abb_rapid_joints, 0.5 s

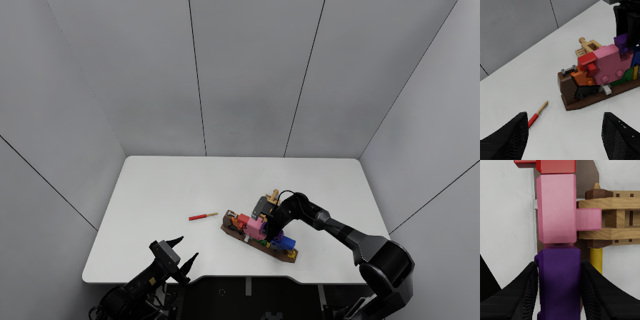R joints 39 98 -69 7 53 -28, 271 -61 140, 11 24 -96, 89 -45 -1, 30. L joints -27 18 -21 -8 32 26, 160 197 242, 74 -52 -43, -65 -72 -25, 56. Camera -101 59 970, 63 -2 -77, 0 -100 2
T_ROB_R: MoveAbsJ [39.2,98.2,-69.1,6.7,53.0,-28.0], vmax, fine, tool0;
T_ROB_R: g_MoveTo 29.8;
T_ROB_L: MoveAbsJ [-27.4,17.6,-20.6,-8.2,32.1,26.2], vmax, fine, tool0;
T_ROB_L: g_MoveTo 56.1;

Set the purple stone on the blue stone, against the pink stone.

T_ROB_R: MoveAbsJ [39.2,98.3,-69.1,6.7,53.0,-28.1], vmax, fine, tool0;
T_ROB_R: g_MoveTo 0.0;
T_ROB_L: MoveAbsJ [-30.2,12.1,-17.5,-11.7,36.4,19.5], vmax, fine, tool0;
T_ROB_L: g_MoveTo 56.4;
